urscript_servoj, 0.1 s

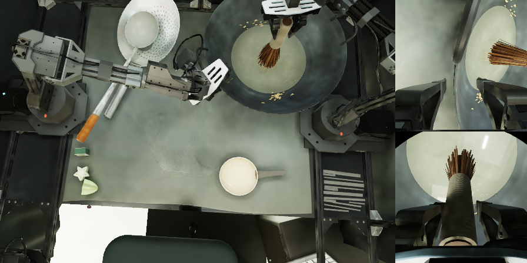R joints -47 -5 7 5 97 33, 198 -248 227, -19 -3 -98, 22 -98 -1, 38. L joints -4 21 -4 38 48 -152, 69 -92 146, 42 -48 -77, 51 -58 64, 42. Camera -284 -27 1012, 22 1 -98, 6 -100 1
servoj([-0.8176, -0.0888, 0.1239, 0.0930, 1.7013, 0.5695]) # right
rq_move(76) # right
servoj([-0.0694, 0.3725, -0.0647, 0.6573, 0.8460, -2.6487]) # left
rq_move(60) # left

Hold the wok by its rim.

servoj([-0.7418, -0.1878, 0.2208, -0.0123, 1.5465, 0.6400]) # right
rq_move(77) # right
servoj([-0.0697, 0.3704, -0.0603, 0.6549, 0.8399, -2.6459]) # left
rq_move(255) # left
